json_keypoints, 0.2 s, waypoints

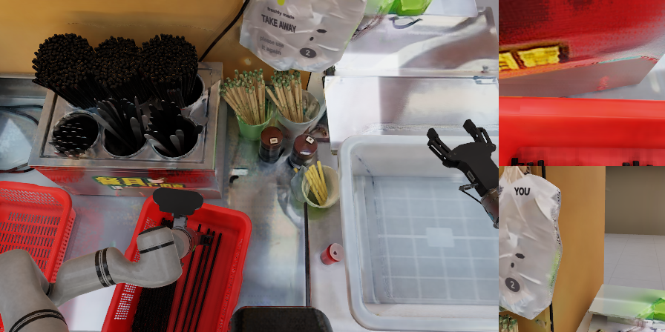R 424 -338 338, 93 22 -29, 23 -97 1, 66. L 287 163 40, 25 -5 -97, -22 -98 0, 6. Camera 122 37 975, 35 0 -94, 0 -100 0
{"right": {"points": [312.4, -364.5, 372.6, 414.2, -296.4, 337.7, 434.3, -379.6, 338.9]}, "left": {"points": [257.5, 169.4, 156.6, 284.2, 150.8, 40.4, 289.8, 175.7, 40.5]}}

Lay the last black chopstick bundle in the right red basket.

{"left": {"points": [255.6, 169.6, 137.4, 285.8, 152.7, 22.1, 290.3, 172.2, 22.1]}}
